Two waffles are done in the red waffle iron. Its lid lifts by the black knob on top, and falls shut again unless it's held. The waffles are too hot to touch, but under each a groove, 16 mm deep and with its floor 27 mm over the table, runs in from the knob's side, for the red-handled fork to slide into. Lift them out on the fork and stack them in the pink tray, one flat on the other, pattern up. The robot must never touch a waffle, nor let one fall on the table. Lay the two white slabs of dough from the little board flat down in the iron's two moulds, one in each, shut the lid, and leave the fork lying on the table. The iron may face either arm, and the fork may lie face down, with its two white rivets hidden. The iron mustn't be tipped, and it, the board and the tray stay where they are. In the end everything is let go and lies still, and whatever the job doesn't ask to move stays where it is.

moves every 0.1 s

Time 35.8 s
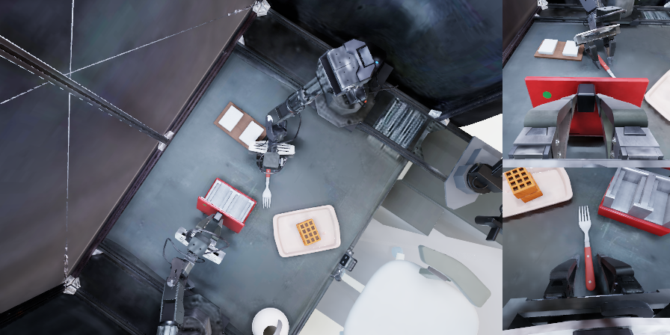C587 R509792263492574433401500511038 L474762222543550575414499550022

R503502504 L499502499
R502500503 L499502499
L499502499
L499502499
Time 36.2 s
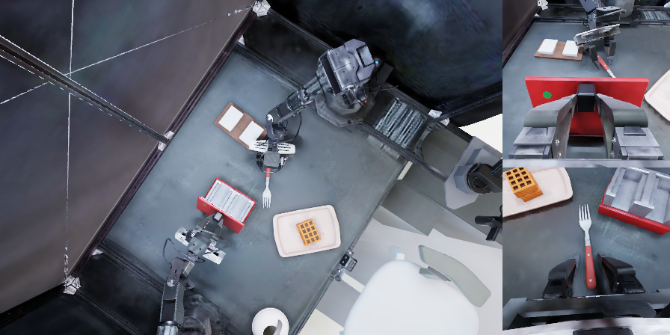C587 R510793264492574433401500512039 L474762222543550575414499550022

L499502499
L499502499
R500478500 L499502500
R499456500 L499502500
R492451510501505500523 L499502499
R484457520504509500523 L499502499
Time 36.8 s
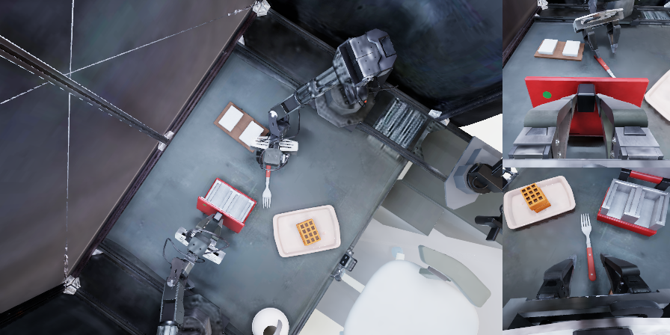C587 R510781266492575434401503516055 L474762222543550575414499550022

R477475530506514500513 L499502499
R475489534506516500500 L499502499
R478496527505513500500 L499502499
R480499529505514500500 L499502499
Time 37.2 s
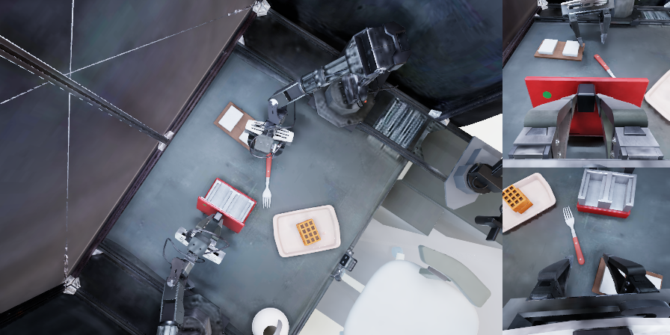C587 R505777278483580442406504533062 L474762222543550575414499550022

R480499532505516500500 L499502500
R481499528504514500500
R483500530504515500500 L499502500
R486500529504514499500 L499503499
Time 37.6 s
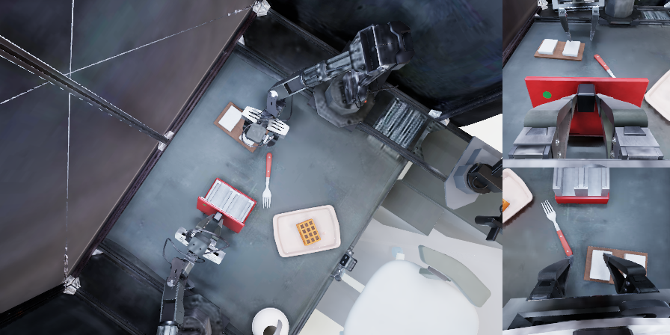C587 R500777289475583450413503549062 L474762222543550575414499550022

R486499529504514500500 L499502499
R490500519502509500500 L499503499
R493506511501505501500 L499502499
R495511506501504501500 L499502500
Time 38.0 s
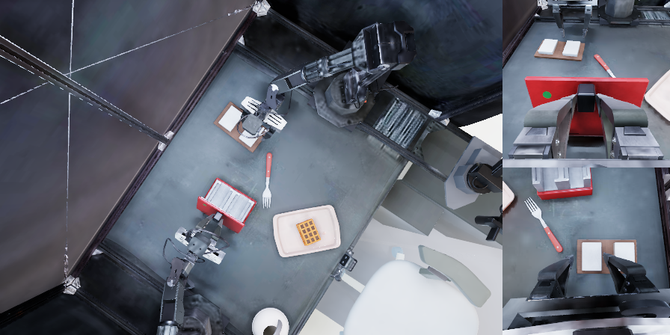C587 R498778295470584456418501558062 L474762222543550575414499550022

R496514505501504500500 L499502499
R496512504500503500500 L499502500
R497511504 L499502499
R496510503500503499500 L499503499
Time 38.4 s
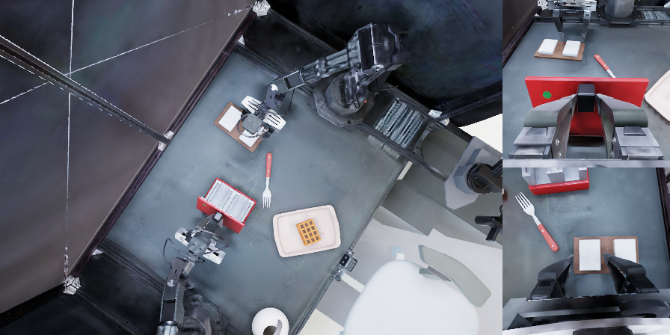C587 R498782297468584457419500559062 L474762222543550575414499550022

R497510503500503499500 L499502499
R497509502 L499502499
R497509502500502500500 L499502499
R497507502 L499503499
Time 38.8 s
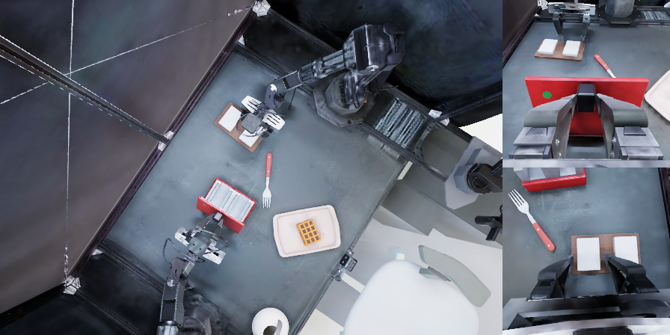C587 R497784298468585457421500561062 L474762222543550575414499550022

R497504501 L499502500
R498502500 L499502500
R498501500 L499503499
R499502500 L499503499
R499502500 L499503499
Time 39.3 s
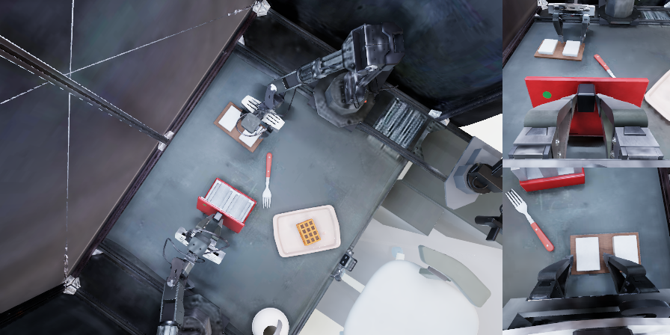C587 R497785298467585458421501562062 L474762222543550575414499550022

R499501500 L499503499
R498500499 L499503499
L499503499
L499503499
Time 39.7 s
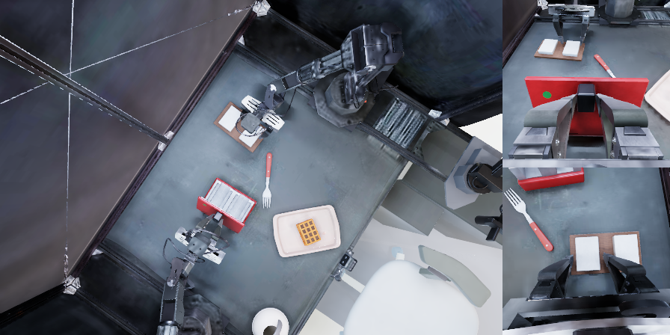C587 R497786298468585458422501562062 L474762222543550575414499550022

L499503499
L499503499
L499503499
L499502499
L499503499
L499502499
L499503499
L499502499
R501504500 L499503499
R501508500 L499503499
R501511499 L499502499
R503513499 L499502499
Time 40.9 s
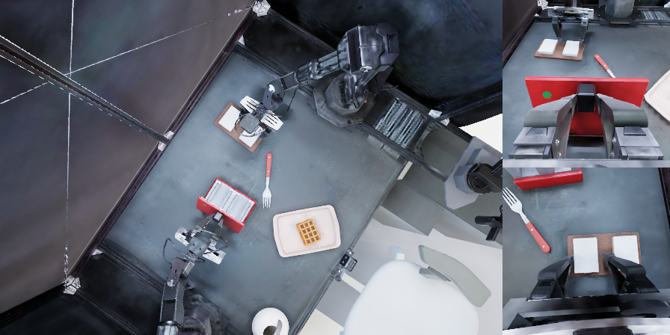C587 R496787298466584458422500562062 L474762222543550575414499550022

R504510499 L499502499
R505506499 L499503499
R506504499501500498460 L499502499
R506503499501500498460 L499502499
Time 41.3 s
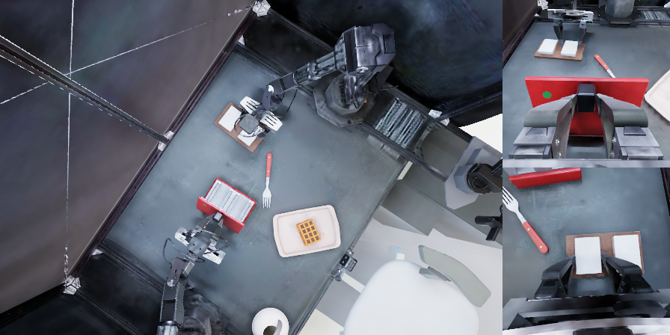C587 R496789298466584458422500563053 L474762222543550575414499550022

R505502499500500499460 L499502499
R505502499500499499460 L499503499
R505502499500499499460 L499502499
R504502499 L499503499
R504502499 L499502499
R503487499 L499502499
